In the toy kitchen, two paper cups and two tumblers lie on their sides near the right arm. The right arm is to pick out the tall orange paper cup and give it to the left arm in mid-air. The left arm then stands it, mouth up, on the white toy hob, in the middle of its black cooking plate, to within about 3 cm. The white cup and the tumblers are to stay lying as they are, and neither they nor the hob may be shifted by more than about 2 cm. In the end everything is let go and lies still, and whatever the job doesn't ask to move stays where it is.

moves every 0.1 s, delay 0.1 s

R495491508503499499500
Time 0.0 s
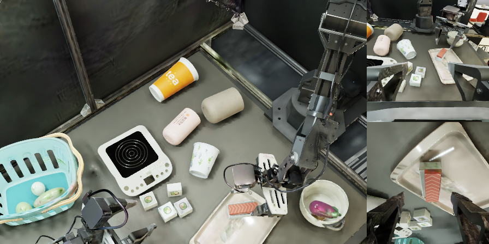C556 R543759362459591500510504401065 L481731343579530554441511580065

R490482516507497498500
R477472531509496497500
R468464539509496496500
R463466546507497495500
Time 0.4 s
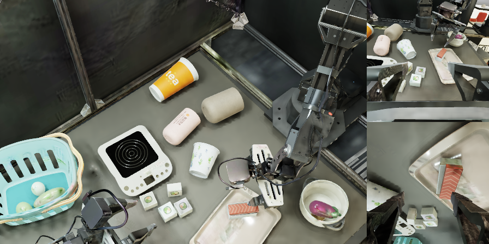C556 R538754373463592510519518403065 L481731343579530554441511580065

R462470549507497495500
R460475549505497495500
R460478550504497495500
R459481551503497496500
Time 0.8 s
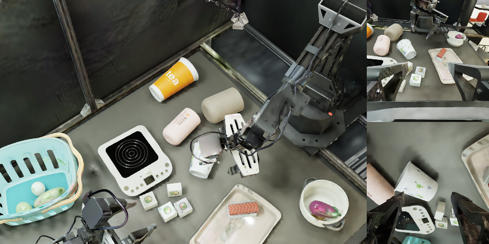C556 R527748389469594517526526407065 L481731343579530554441511580065

R459483551503497496500
R459485551502496495500
R459488552502496494500
R459493553502496494500
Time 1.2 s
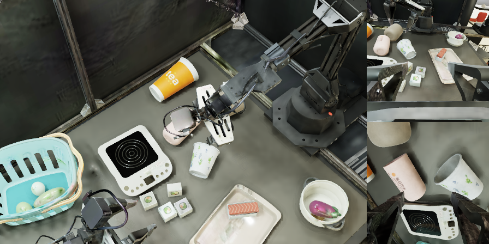C556 R512744411477595522537529412065 L481731343579530554441511580065

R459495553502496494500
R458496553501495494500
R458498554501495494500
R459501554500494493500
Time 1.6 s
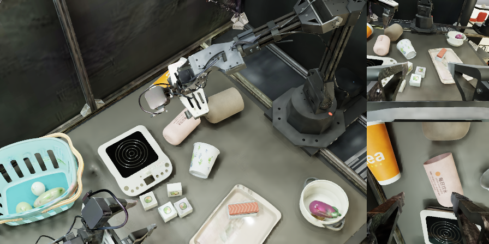C556 R498745431485596524547528416065 L481731343579530554441511580065

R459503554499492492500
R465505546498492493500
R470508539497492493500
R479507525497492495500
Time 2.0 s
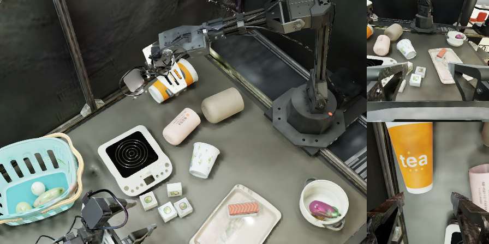C556 R487749449495597522560521422065 L481731343579530554441511580065

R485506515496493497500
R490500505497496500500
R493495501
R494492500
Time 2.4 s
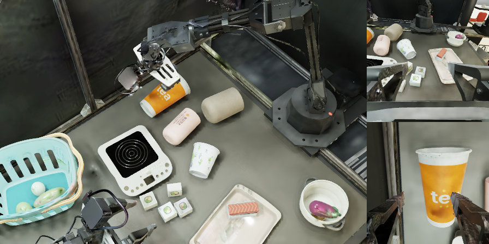C556 R485753452498598519565516426065 L481731343579530554441511580065

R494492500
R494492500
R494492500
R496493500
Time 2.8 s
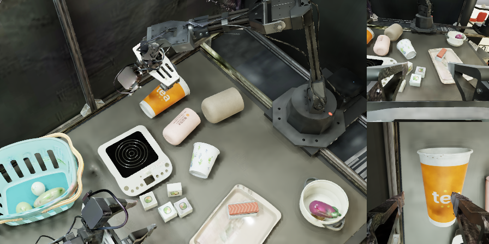C556 R484752452497598519565516426065 L481731343579530554441511580065

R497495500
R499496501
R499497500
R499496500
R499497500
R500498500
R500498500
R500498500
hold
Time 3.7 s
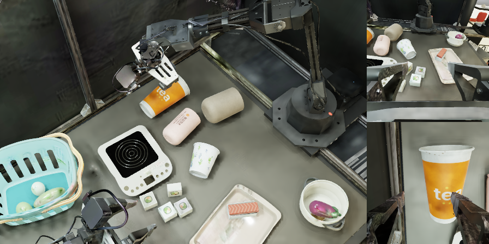C556 R484751452496598519565516426065 L481731343579530554441511580065

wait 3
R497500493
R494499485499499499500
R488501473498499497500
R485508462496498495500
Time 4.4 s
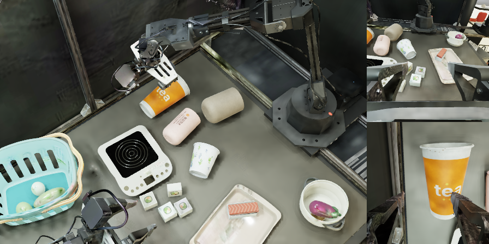C556 R482749450496598518565516426065 L481731343579530554441511580065

R488518464496497494500
R491525471495498494500
R495527483497499496500
R497528491499500497500
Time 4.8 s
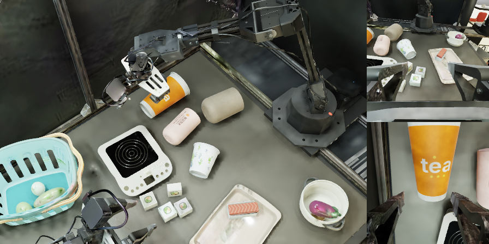C556 R478753440500599513568509427065 L481731343579530554441511580065

R499531496
R502537498
R504538499
R506538501
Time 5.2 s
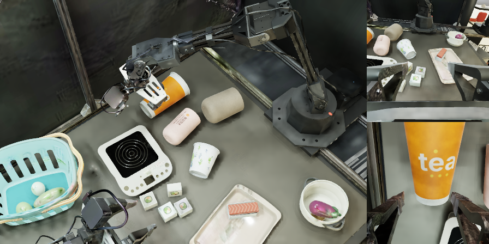C556 R476761439499599513568510427065 L481731343579530554441511580065

R507533501500500497500
R507528501500501497500
R507521501500501497500
R507516500500501497500
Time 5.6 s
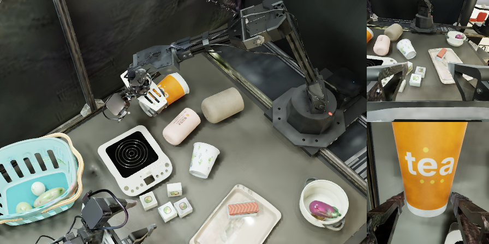C556 R476767440498599513568510428065 L481731343579530554441511580065

R507512500500500497500
R508513501500501496500
R506511500500501497500
R506511500500501497500
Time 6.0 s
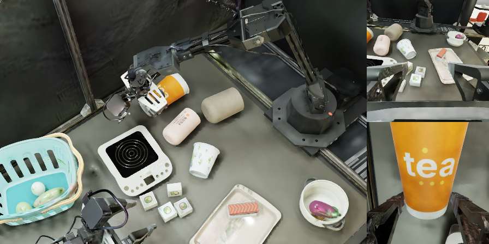C556 R476768440499599513568510428065 L481731343579530554441511580065

R506509499
R503505500
R502503500
hold
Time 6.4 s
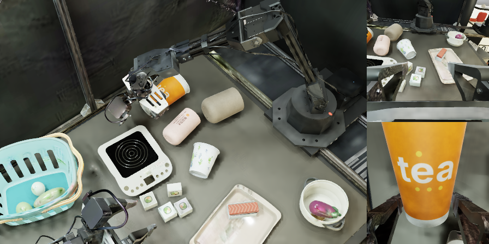C556 R478770440501599512568509427065 L481731343579530554441511580065

hold
hold
hold
R499500500500500500485
R500500500500499499485
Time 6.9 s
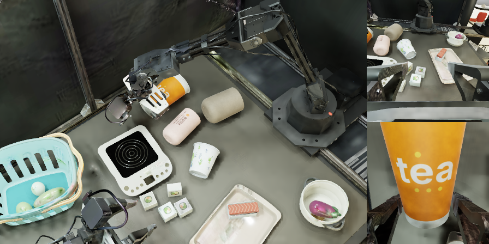C556 R478771440501599513568508427063 L481731343579530554441511580065

R500499500500500500489
R499499500500500500490
R499499500500500500490
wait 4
R500487499 L502500503499500501477
R501473497 L504499506499499502477
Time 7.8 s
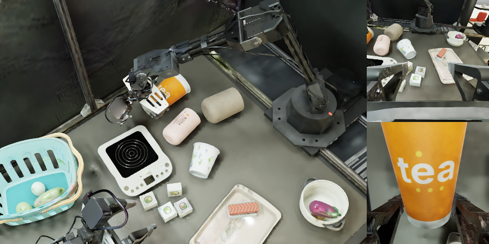C556 R478771440502599513568508427060 L481732343579530554441511580061

R504452493 L507497512498498503487
R504432488500499503490 L511494516498498503500
R508432481497509504490 L514493519497497504500
R511439477494518504490 L516492521497497505500
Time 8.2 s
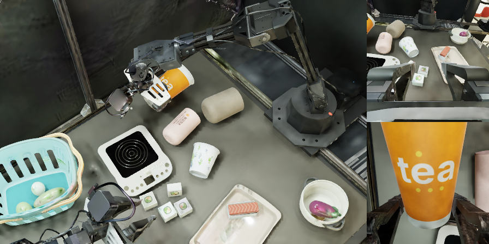C556 R482755437505599512565506424060 L483732348575536555438510578043

R512455478491529503490 L518491524496496505500
R510465481489536503490 L519490527497495506500
R509474484489540501490 L519488528497494506500
R509478487488541500490 L519487528496494506500
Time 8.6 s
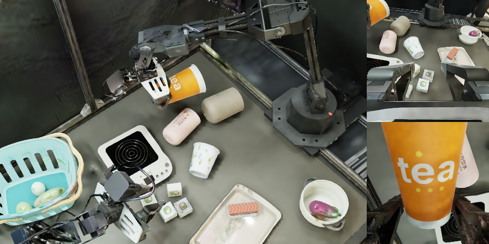C556 R486745431506600500534498406060 L488731356569544557433509574043

R509482487488541499490 L518486528497493507500
R511485487488541497490 L518484529497492507500
R512488486487540495490 L518483528497491506500
R511489486487540495490 L518481528498490506500
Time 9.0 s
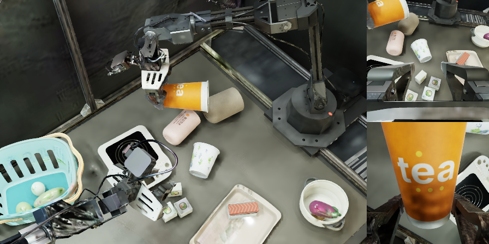C556 R489741427506598483481484403060 L493729366559554561425507566043

R511490487487540494490 L517479527499489506500
R511492487487539492490 L516477527499489506500
R511493487486539491490 L515476526499488506500
R510492487486538490490 L514474525499486505500
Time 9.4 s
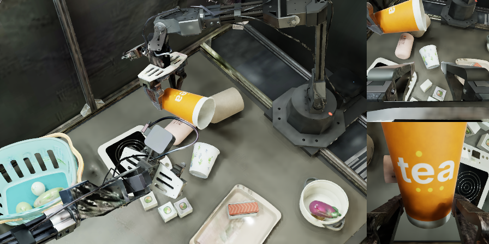C556 R493739422502593463429475434060 L498725377542562566415501553043

R510494488485538489490 L513474522499485504500
R510495488484537488490 L512472520500485504500
R509495488484537487490 L511471517500485503500
R510495488483536485490 L509471514500484503500
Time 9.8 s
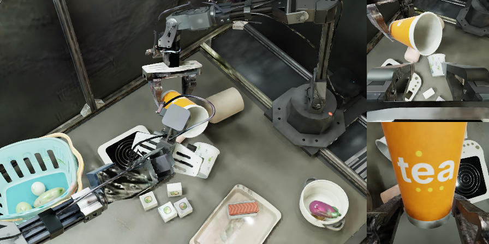C556 R495739419496586449406479473060 L501720384527566570408497538043

R509496489485531486490 L508472511501485502500
R508497491486526488490 L506471508502485501500
R506497493490518492490 L504475505502488500500
R505497495493513494490 L504477502502491499500
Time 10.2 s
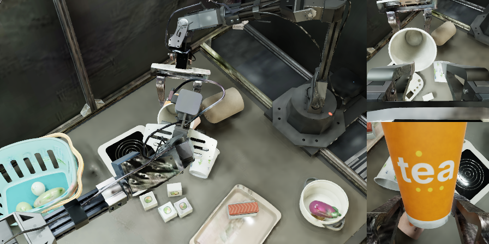C556 R498738415489577438401495512060 L502715388510568573402493521043

R504497497496507497490 L503481501502495499500
R503498498498503499490 L502483500502498498500
R503499498 L502484499503500498500
R503499499 L502486499502500498500
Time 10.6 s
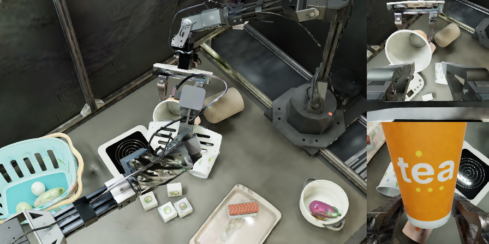C556 R498738415486575435402499519060 L503713388505568573401492515043

R503499499 L501486499502500498500
R502498499 L502486499502500498500
R502499499 L502487498502500498500
L501490498
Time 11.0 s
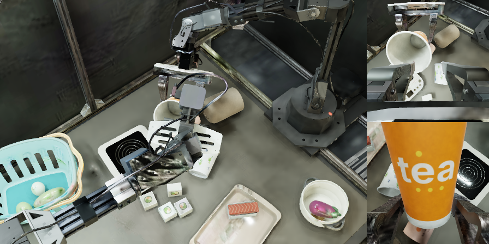C556 R499737414486575435402499520060 L503712388506568574401492515043

L500491499
L498492500
L499494500
L499497500
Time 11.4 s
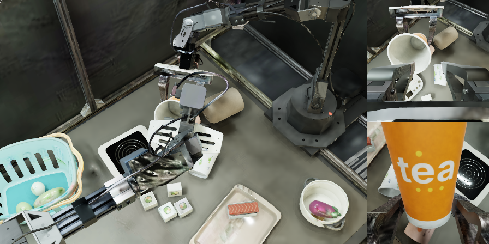C556 R499737414486575435402499520060 L503710388507567574401493515043

hold
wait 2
L503504510499497500500
L505508521497493500500
L504521527497494501500
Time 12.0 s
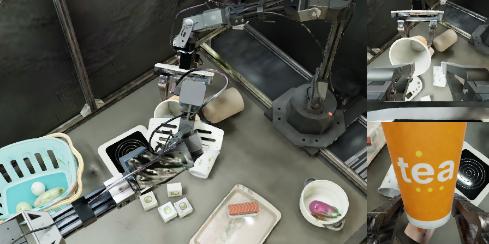C556 R499737414486575435402499520060 L504708389506566575401494513043

L500530530497496502500
L498530526498498502500
L499526520
L500519512
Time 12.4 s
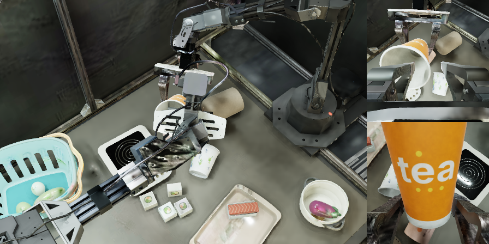C556 R499737414486575435402499520060 L505715398503567574400495508043

L500513507
L499511504499500502493
L499509504499500501493
L499507502
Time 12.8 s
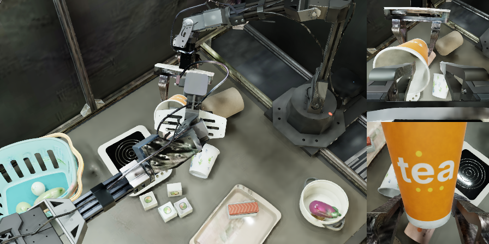C556 R499737414486575435402499520060 L505717399502568574401494509039

L499504502
L499503500
L500503500
L500501500499500500464
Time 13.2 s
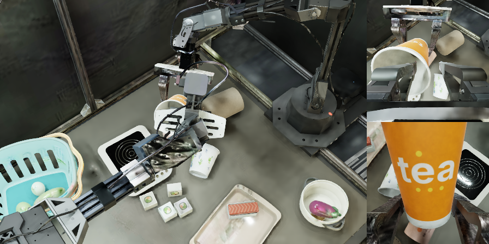C556 R499737414486575435402499520060 L505718400502568573401494509037

L499502500499500501464
L500500500500500500478
L500499500500500500493
L500499500500500500493
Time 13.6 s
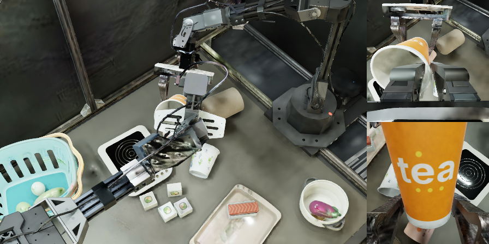C556 R499737414486575435402499520060 L505718400502569573401494508008

L500499500500500500493
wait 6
R500500501500500500514
R500500501500500500506
hold
hold
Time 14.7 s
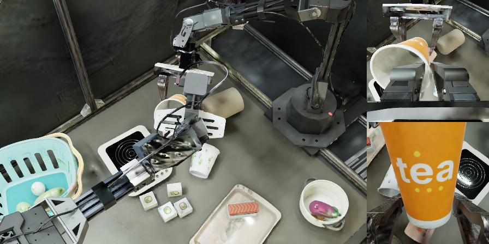C556 R499737414486575435402499521064 L505718400502569573401493509008

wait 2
R502497507 L499498498497500501493
R503493516 L498496495494500501493
R504487526 L493495492487500502493
R504481533 L487494490482500502493
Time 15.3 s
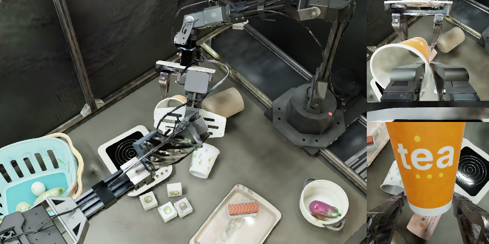C556 R500737418487575435402501521064 L505717399502572569401492510007

R504480533 L474496491476498503493
R504480531 L465497491473498503493
R502484524 L457505494471498503493
R501487517 L454510497470499503493
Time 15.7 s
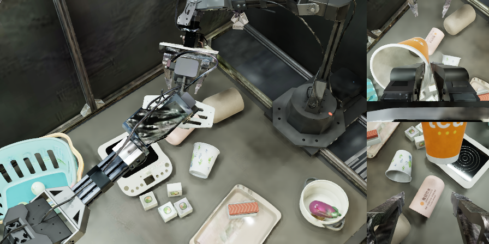C556 R502731430487575435402501521064 L493715395496590543401490512007

R500491509 L455520502469499504493
R499494504 L458526505469499504494
R498495501 L468532504476499502494
R498495501 L476533502482499501494
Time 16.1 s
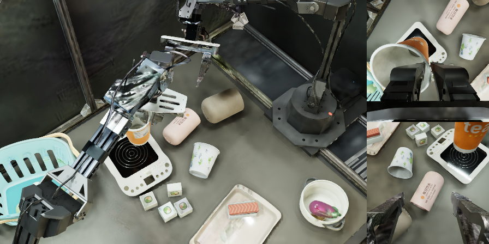C556 R503730432487575435402502521064 L478724397491599508402490514007

R498496501 L488530500490500500494
R498497501 L495528498496501500494
R498498501 L499523497
L500513497
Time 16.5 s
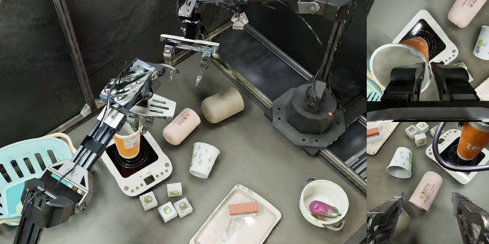C556 R502729432486575435402500521064 L474737398489599500402489515007

L500505497
L501502496
L500501497
L501502497
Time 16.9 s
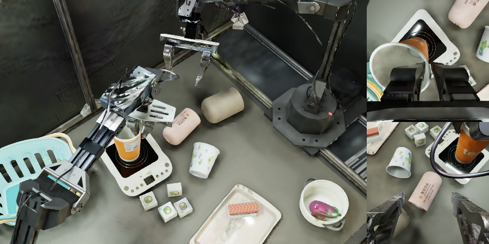C556 R502729432486575435402500521064 L474739398490599501402490516007

L500501496
L500500497
L500501496
L500501497
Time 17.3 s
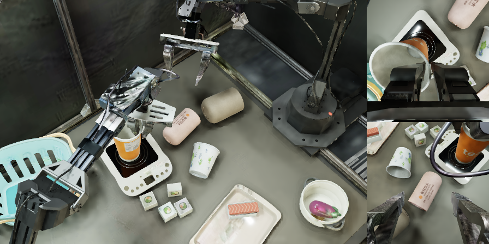C556 R502729432486575435402499521064 L474739398490600502402490516007

L501501497
L501501496
L500501497
L500501496
L500501497498499499536
L500501497498499499536
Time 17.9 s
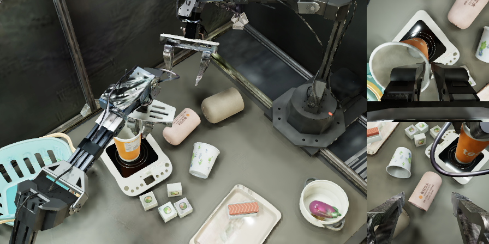C556 R502729432486575435402499521065 L474739398491600501402491516015

L500500497499499500527
L500500498500500500507
hold
L500498501
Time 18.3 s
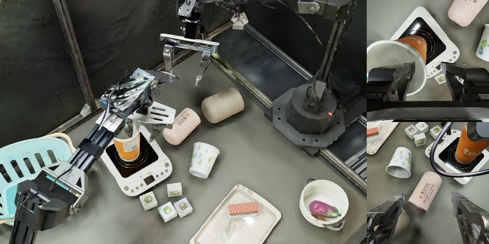C556 R502729432486575435402499521065 L474740397490600500402491515042

L500496500
L500486500
L500477499
L498461496
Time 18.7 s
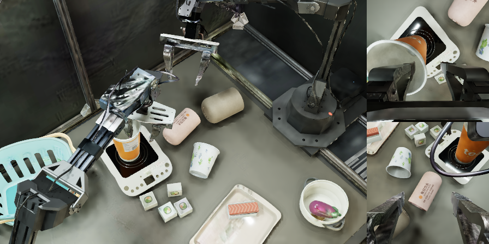C556 R502729432486575435402499521065 L474739397490600500402491515042

L495453492
L489453483
L486454474
L486467474
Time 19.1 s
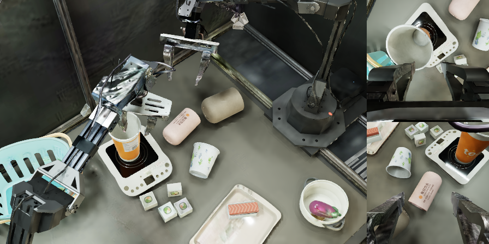C556 R502729432486575435402499521065 L472725393491600499401491515042

L487481475
L494493484
L499497493
L502500497
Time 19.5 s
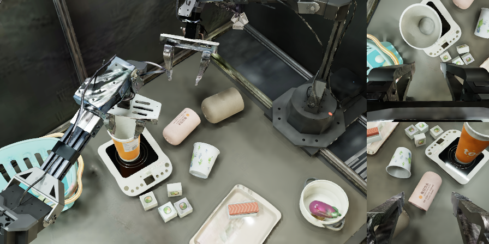C556 R502729432486575435402499521065 L467718386491600500402491515042

L502500498
L502500498
L502499499
L502499499
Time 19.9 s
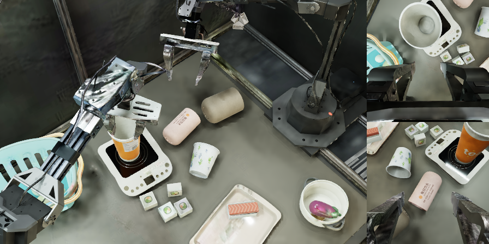C556 R502729432486575435402499521065 L468719385491600500402491515042

hold
hold
hold
hold
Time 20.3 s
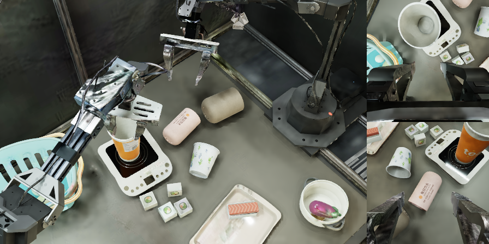C556 R502729432486575435402499521065 L468718385491600501402491516042

hold
hold
hold
hold
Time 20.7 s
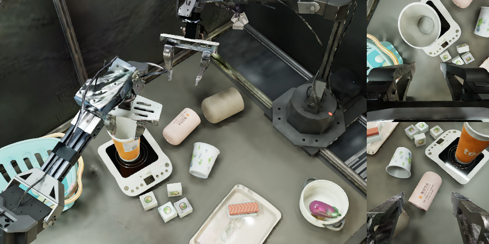C556 R502729432486575435402499521065 L468718385491600501402491516042

hold
hold
hold
hold
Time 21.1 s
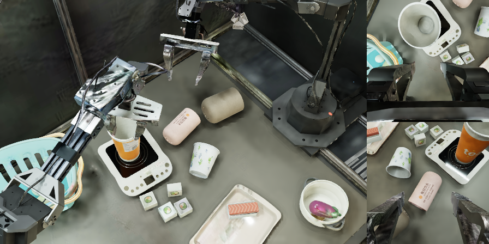C556 R502729432486575435402499521065 L468719385491600501402491516042

done
